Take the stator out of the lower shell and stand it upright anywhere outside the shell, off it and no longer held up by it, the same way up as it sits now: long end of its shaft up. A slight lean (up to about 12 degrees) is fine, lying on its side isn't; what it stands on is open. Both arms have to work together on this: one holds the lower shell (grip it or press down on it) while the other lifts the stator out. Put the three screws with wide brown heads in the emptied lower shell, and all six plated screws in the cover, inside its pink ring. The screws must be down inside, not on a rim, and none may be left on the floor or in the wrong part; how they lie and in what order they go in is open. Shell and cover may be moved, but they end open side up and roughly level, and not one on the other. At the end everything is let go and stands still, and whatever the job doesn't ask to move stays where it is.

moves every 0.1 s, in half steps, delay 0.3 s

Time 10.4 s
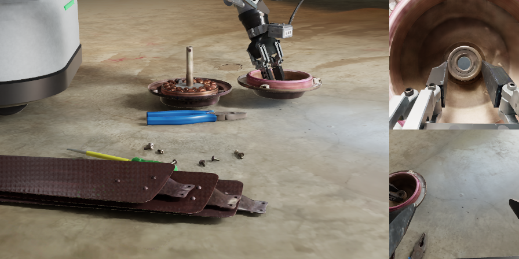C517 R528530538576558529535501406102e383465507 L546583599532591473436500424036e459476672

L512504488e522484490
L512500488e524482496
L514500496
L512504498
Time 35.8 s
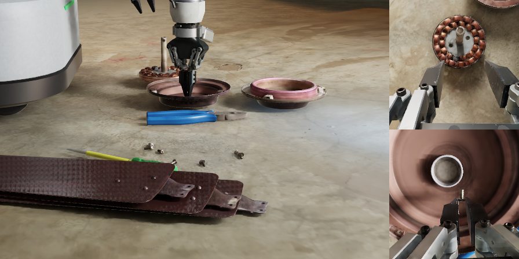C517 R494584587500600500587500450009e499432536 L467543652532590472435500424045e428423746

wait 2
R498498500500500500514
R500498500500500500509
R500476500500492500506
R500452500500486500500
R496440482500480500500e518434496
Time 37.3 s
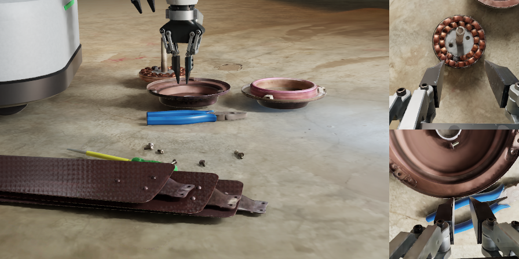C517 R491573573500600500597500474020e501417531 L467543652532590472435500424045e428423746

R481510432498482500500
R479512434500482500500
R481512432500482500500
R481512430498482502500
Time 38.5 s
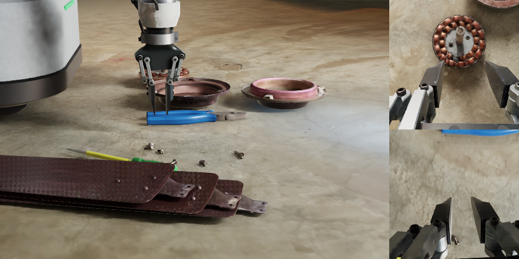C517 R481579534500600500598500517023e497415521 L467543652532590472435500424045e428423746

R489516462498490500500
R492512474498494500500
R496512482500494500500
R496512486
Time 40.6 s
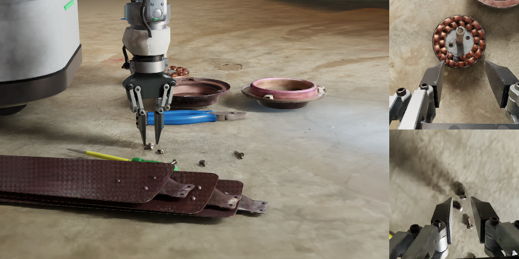C517 R478589519500600500595500532022e493423516 L467543652532590472435500424045e428423746

R500500502
R502500502500500500484
R502500502500500500485
R502500502500500500493
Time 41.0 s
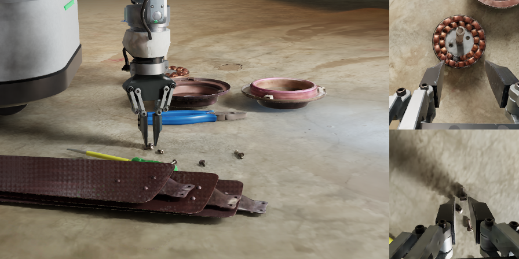C517 R477589519500600500595500533016e493424517 L467543652532590472435500424045e428423746

R500500502500500500494
R500500500500500500494e496500492
R500500500500500500494e496500492
hold
hold
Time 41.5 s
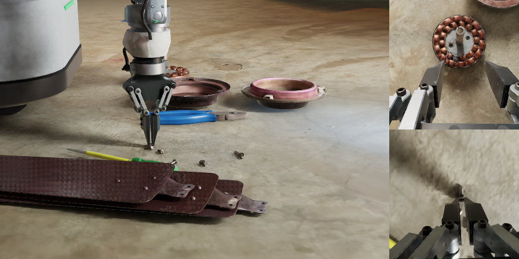C517 R478589519500600500595500533007e493424517 L467543652532590472435500424045e428423746

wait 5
R504478504500506500494
R508456508500512500494
R530444530502520500494
R541442549502524500494
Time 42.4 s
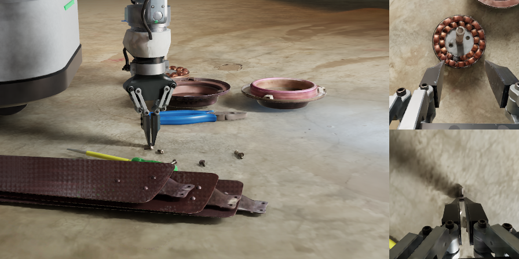C517 R477589519500600500595500532007e493423515 L467543652532590472435500424045e428423746

R549452557502522498494
R545462555502518500494
R543472551500518500494
R549478555500518498494e498488496
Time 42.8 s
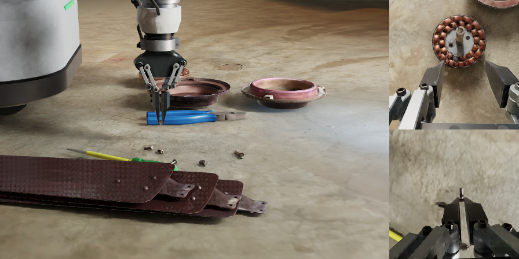C517 R483579525500600500598500518007e494414513 L467543652532590472435500424045e428423746

R549488559502516498494e498498498
R549494557502518500494
R551498553500518500494
R553498555500518498494
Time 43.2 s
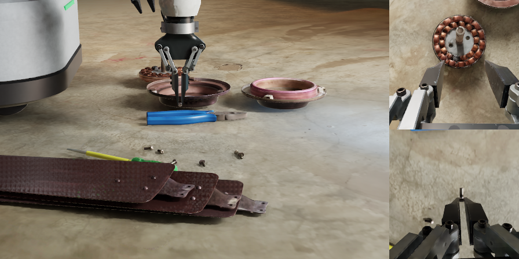C517 R492573535499600500600501505007e494410514 L467543652532590472435500424045e428423746

R551500555500518498494
R549500555502516500494
R551500555502516500494
R553500553500518498494
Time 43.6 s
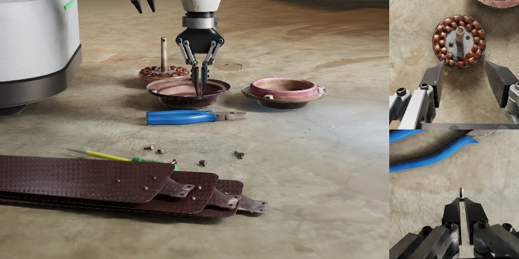C517 R501573545499600500600501490007e496411517 L467543652532590472435500424045e428423746

R551500555500518498494
R549500553500518498494
R551500553500518498494
R551500555500518498494
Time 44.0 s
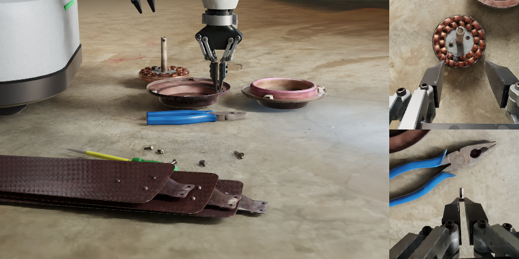C517 R511573556499600500597501478007e498414522 L467543652532590472435500424045e428423746

R553500555500518498494
R553500553500518500494e515510552
R553500553500518500494e517508556
R555500549500516498494
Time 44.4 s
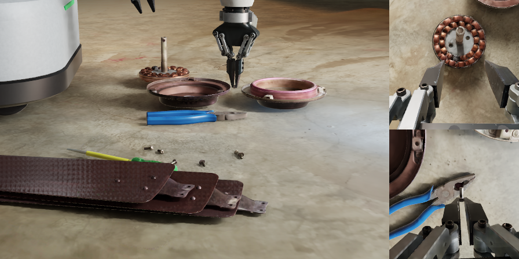C517 R520573566499600500593501464007e500417528 L467543652532590472435500424045e428423746

R553500547500518498494
R549500551500518498494
R551502555500518498494e507516556
R551504551500518498494e507518560
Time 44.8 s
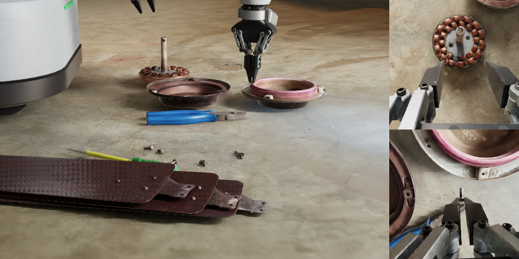C517 R530573577499600500588501452007e502420537 L467543652532590472435500424045e428423746

R536502527498510498494
R524518514
R518530514500504500494
R514532516
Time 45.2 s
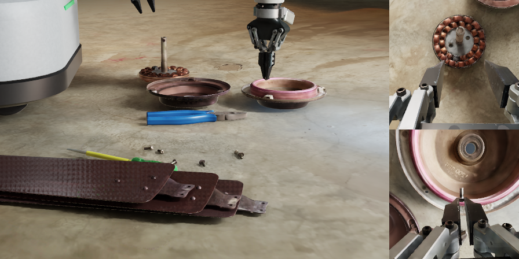C517 R538573587499600501581501442007e503424547 L467543652532590472435500424045e428423746

R514520508
R510516506
R504518502
R500518500
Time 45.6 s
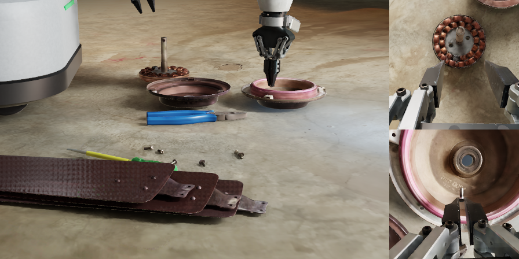C517 R541578590499600501580501440007e502429551 L467543652532590472435500424045e428423746

R500516500
R504514502
R502516502
R502514502
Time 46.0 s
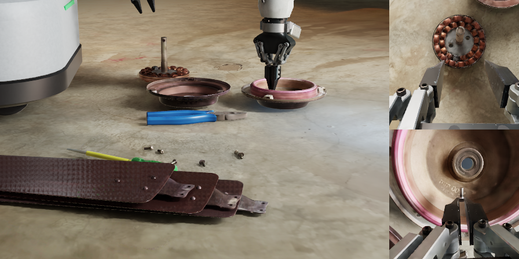C517 R542582590499600500580501440007e501433554 L467543652532590472435500424045e428423746

R502508502
R504502502
R502500504
hold
